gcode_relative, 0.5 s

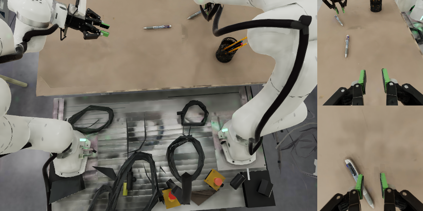R 604 -314 45, 2 -14 -99, -99 -14 0, 29. L 434 172 166, -4 -83 -56, -100 4 0, 29. Camera -153 -11 971, 28 -2 -96, -7 -100 0

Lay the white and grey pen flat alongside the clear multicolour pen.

T1 G91 G1 X17.3 Y20.1 Z-0.7 A0.0 B0.0 C10.1 S28.0
T2 G91 G1 X0.0 Y0.0 Z0.0 A0.0 B0.0 C0.0 S28.2
